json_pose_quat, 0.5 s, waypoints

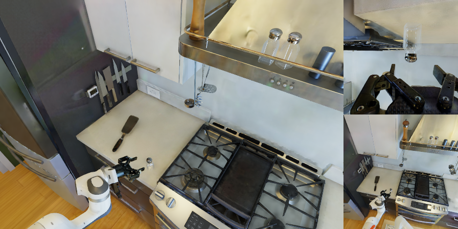R 434 329 107, 91 -33 -26, 34 94 -1, 80. Camera -29 -202 1164, 59 40 -70, 57 -82 0
{"arm": {"position": [0.434, 0.329, 0.107], "rotation": [0.597, 0.136, 0.783, -0.108], "gripper": 0.080}}

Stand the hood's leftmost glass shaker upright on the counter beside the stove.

{"done": true}
